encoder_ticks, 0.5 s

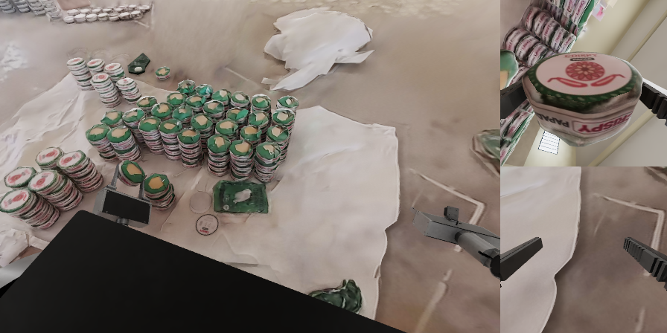R joints 113 -78 -87 -76 16 52 -9, 657 -386 162, 75 1 -67, 2 -100 1, 92. L joints -59 -65 119 -93 -75 -70 -74, 461 580 195, 89 46 7, -31 47 83, 86. Torso joints 17. Base. Head 20 52. Camera 142 23 848, 58 22 -78, 34 -94 -1
3330,1160,1063,1179,2232,2641,1941,92,1374,1314,3397,989,1198,1255,1201,86,17,0,0,2048,2275,2639

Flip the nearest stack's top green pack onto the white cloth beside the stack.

3330,1160,1063,1179,2232,2641,1941,92,1397,1320,3346,957,1083,1285,1851,46,17,0,0,2048,2274,2639
